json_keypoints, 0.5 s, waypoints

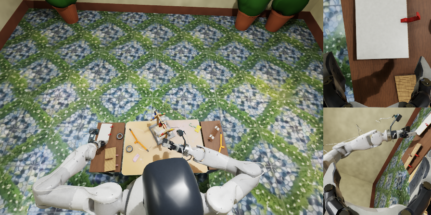R 330 11 263, 23 96 15, 41 5 -91, 112. L 388 491 57, 57 -1 -82, -2 -100 -1, 111. Camera 40 28 1324, 46 -1 -89, 3 -100 2
{"right": {"points": [303.0, -104.5, 245.4, 303.3, 7.9, 323.6, 357.3, 13.9, 203.3]}, "left": {"points": [319.8, 491.4, 155.5, 386.5, 425.4, 56.1, 389.3, 556.1, 57.2]}}

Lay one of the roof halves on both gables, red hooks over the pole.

{"right": {"points": [302.8, -104.5, 245.5, 303.0, 8.0, 323.8, 357.2, 14.0, 203.1]}, "left": {"points": [322.6, 491.5, 157.4, 390.3, 424.0, 59.3, 393.2, 555.9, 59.4]}}
